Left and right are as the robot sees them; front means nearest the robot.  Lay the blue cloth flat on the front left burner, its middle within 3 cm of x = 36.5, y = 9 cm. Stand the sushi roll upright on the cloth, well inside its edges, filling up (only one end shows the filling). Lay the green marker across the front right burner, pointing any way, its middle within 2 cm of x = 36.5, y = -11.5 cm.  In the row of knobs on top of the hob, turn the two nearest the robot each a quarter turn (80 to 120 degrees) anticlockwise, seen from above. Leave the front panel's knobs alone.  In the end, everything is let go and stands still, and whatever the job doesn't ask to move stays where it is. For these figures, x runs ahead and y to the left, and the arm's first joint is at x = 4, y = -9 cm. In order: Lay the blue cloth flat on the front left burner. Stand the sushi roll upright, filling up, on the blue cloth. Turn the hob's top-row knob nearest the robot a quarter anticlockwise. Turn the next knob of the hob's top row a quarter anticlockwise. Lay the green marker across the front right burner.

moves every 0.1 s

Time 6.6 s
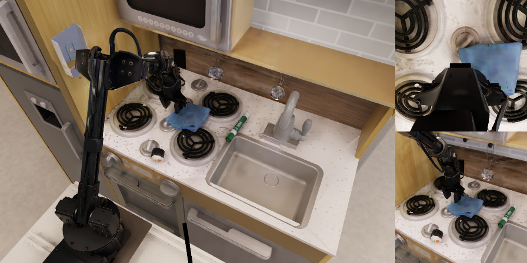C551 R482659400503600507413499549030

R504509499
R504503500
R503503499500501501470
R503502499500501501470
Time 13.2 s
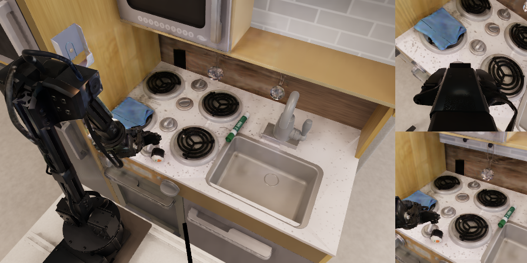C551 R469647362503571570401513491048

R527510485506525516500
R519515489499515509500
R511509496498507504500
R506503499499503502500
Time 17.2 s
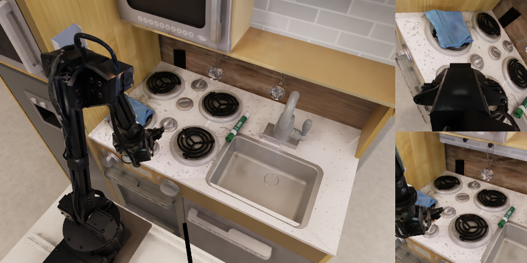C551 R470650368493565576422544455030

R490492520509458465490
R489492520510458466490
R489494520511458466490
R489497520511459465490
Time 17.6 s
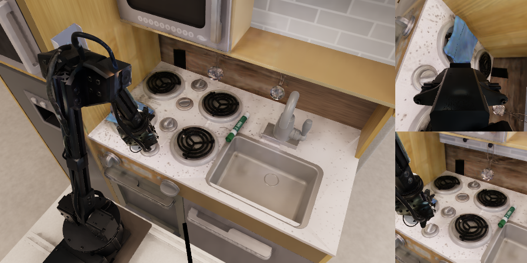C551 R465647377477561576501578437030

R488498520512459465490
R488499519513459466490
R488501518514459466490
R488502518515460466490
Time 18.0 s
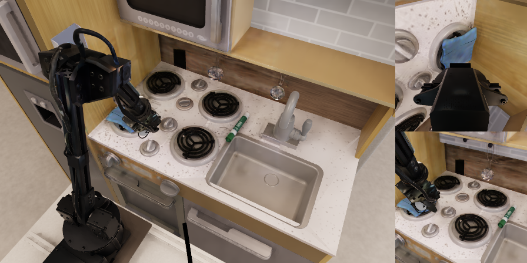C551 R460645384465562570569568475030

R488503519516460467490
R488504519516459467490
R488507518517459467490
R489508518518459468490
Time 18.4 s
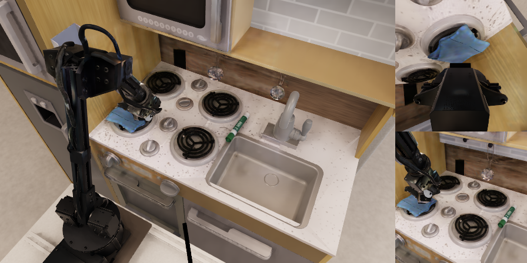C551 R456646392456565562589524538030

R489510518514467475490
R489513518510474481490
R492517511504485490490
R496519506499495497490
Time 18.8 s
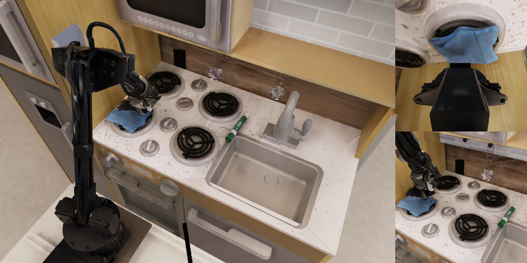C551 R452651398453568556576499565030

R500518501
R501515500
R501509501
R502505501
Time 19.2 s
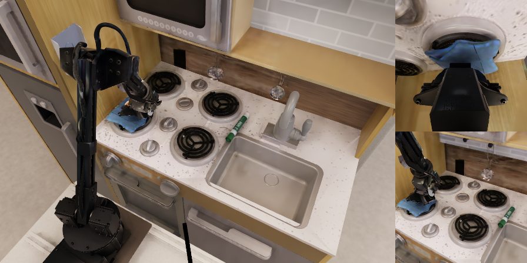C551 R452655398452569554575500566030

R502503501500501499517
R502502501500501499517
R502500501500501499514
R502500501
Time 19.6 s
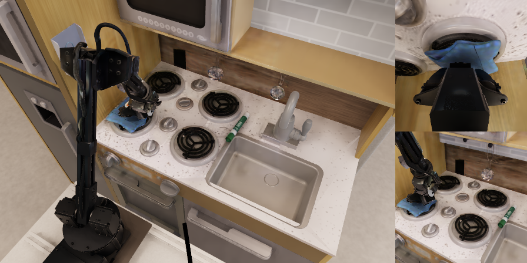C551 R452656398452569554575500566045

R503501501
R502501501
hold
hold
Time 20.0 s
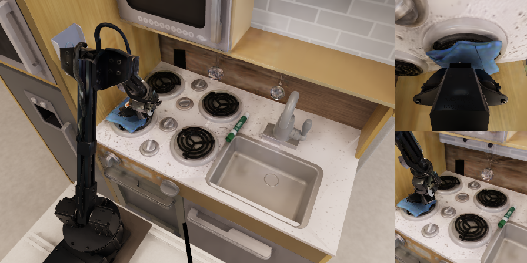C551 R452656398453570554575499566045

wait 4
R505491495
R510482490
R512480488498509503500
R514480489495519506500
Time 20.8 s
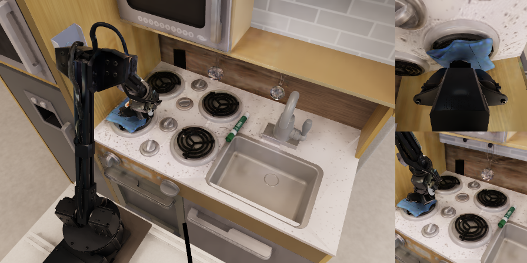C551 R454653395455571554579504561045

R513486488489535512500
R512490488485546515500
R509494486485548517493
R507495486486548517493
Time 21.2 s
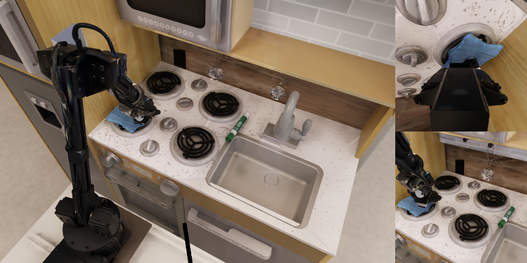C551 R460651391476575562596529503043

R503497486487547518493
R503497486488547518500
R502498485489548519495
R502499486491548518500
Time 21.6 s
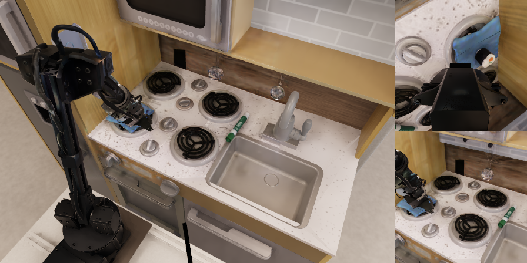C551 R464651384501584555550547428034

R501500487492548518495
R502501487492549518500
R503501488493549517500
R503501489493549516500
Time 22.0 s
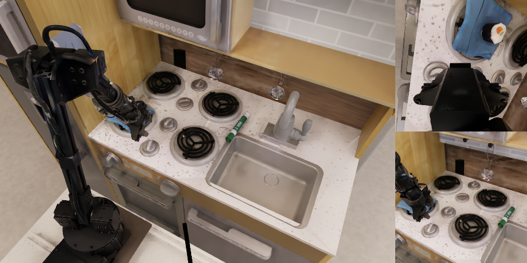C551 R465654377513592537474539412030

R503502490494550516500
R504502491494551516500
R504504491492550515500
R505505491492551515500
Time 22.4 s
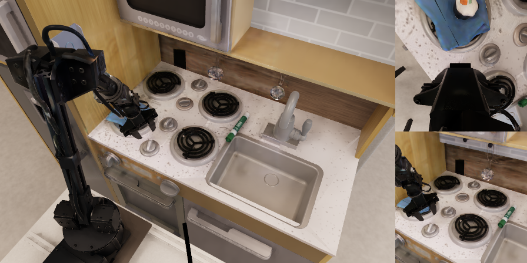C551 R465654374511598519413518453030

R505506491491549514500
R507508490490548513500
R507513492491533508500
R508516493493518504500
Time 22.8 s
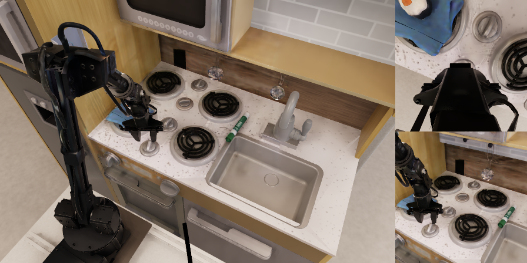C551 R467657371501600503400501504030

R505517496496508502500
R504516498498503501500
R503510499500502500493
R502505500501502500493
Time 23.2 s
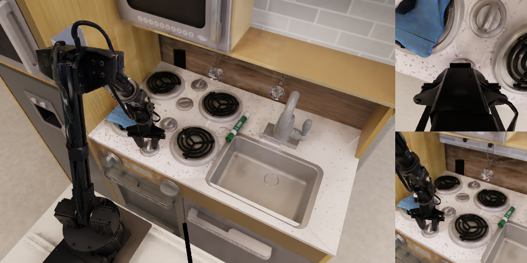C551 R467662369500600499400500509026

R502502501501501500472
R501501501501500500476
R501501501501500500489
R501502500501501500491
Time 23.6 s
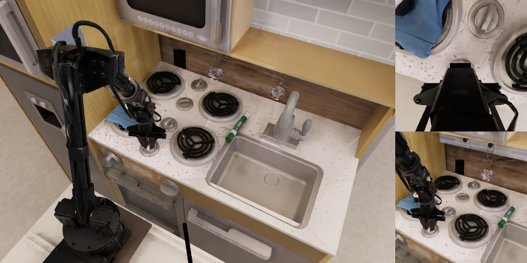C551 R468662370500600499400500510010

R501502500501501500491
R501501501501501500491
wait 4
R500501500501488500491
R499500500501475500491
R499500500501462500491
R499500500501453500491
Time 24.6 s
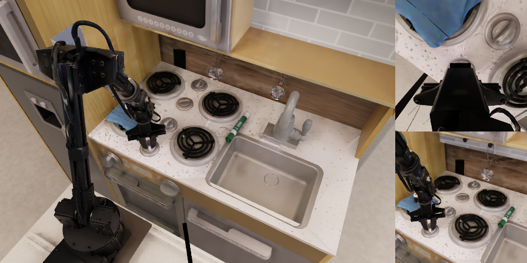C551 R467662370500600499406499467010

R499500501501451500491
R500500500502451500491
R500500500502450500491
R500500501502451500491
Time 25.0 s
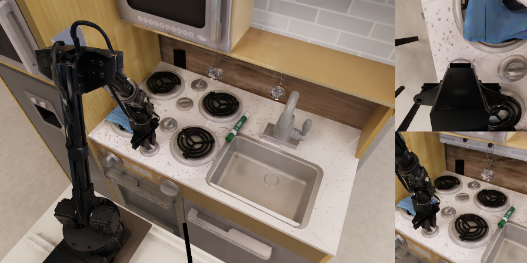C551 R467662369500600499454499411010

R500500501502456500491
R501500501502462499491
R501500502502474499491
R501500502502484500491
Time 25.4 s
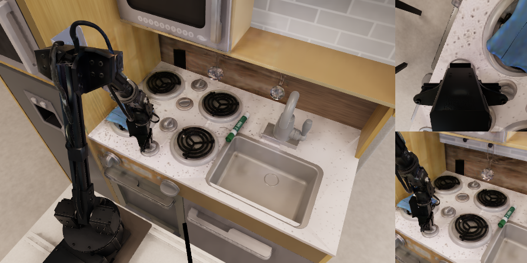C551 R467662369500600498496498400010

R501500502502491500491
R502500502503496499491
R501500503503498499514
R502499503502499499513
